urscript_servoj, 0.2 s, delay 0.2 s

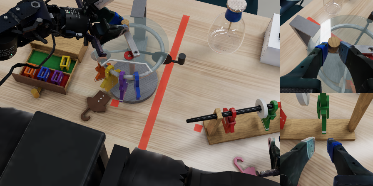R joints 7 48 -43 40 33 30 37, 290 -285 65, 76 44 -48, 49 -87 -1, 16. L joints -38 -46 54 76 -50 -27 13, 389 103 194, 55 -66 -50, -77 -64 0, 17. Camera -49 -77 800, 43 14 -89, 31 -95 0
servoj([0.1287, 0.8415, -0.7535, 0.7048, 0.5725, 0.5288, 0.6449]) # right
rq_move(210) # right
servoj([-0.6599, -0.8014, 0.9451, 1.3249, -0.8717, -0.4712, 0.2229]) # left
rq_move(208) # left

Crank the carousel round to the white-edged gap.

servoj([0.1203, 0.8469, -0.7454, 0.7174, 0.5813, 0.5173, 0.6379]) # right
rq_move(211) # right
servoj([-0.6507, -0.8953, 1.0039, 1.3949, -0.9039, -0.4553, 0.1672]) # left
rq_move(255) # left
